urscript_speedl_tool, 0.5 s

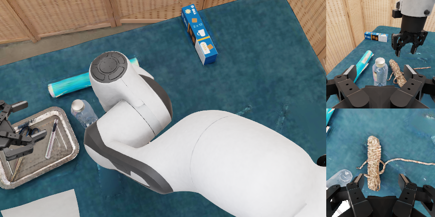R -95 847 265, 1 100 0, 79 -1 -61, 64. L -312 743 238, 72 42 55, 61 0 -79, 85. Camera 995, 0 94 34, 100 0 0

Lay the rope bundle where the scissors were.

speedl(in_tool([0.001, -0.001, 0.000, 0.00, 0.00, 0.00]), a=5) # right
rq_move(65) # right
speedl(in_tool([0.000, 0.000, 0.000, 0.00, 0.00, 0.00]), a=5) # left
rq_move(0) # left
